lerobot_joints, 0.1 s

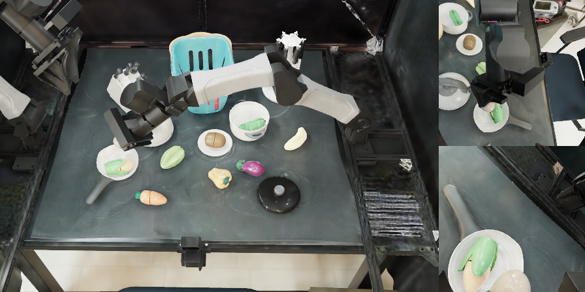R joints 4 146 135 -33 4 -34, -67 179 88, -5 73 -69, 76 47 45, 36. L joints -10 59 88 -76 5 -16, -78 272 310, -26 -64 -73, -96 10 25, 52. Camera -828 -54 1036, 62 -1 -79, -2 -100 0
{"right_j1.pos": 4.3, "right_j2.pos": 145.7, "right_j3.pos": 135.5, "right_j4.pos": -33.0, "right_j5.pos": 3.9, "right_j6.pos": -34.2, "right_grip.pos": 49, "left_j1.pos": -10.4, "left_j2.pos": 58.6, "left_j3.pos": 88.1, "left_j4.pos": -76.2, "left_j5.pos": 5.4, "left_j6.pos": -16.1, "left_grip.pos": 70}

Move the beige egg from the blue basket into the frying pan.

{"right_j1.pos": 4.0, "right_j2.pos": 148.9, "right_j3.pos": 136.5, "right_j4.pos": -30.0, "right_j5.pos": 4.0, "right_j6.pos": -37.4, "right_grip.pos": 40, "left_j1.pos": -10.4, "left_j2.pos": 58.6, "left_j3.pos": 88.1, "left_j4.pos": -76.2, "left_j5.pos": 5.4, "left_j6.pos": -16.1, "left_grip.pos": 70}
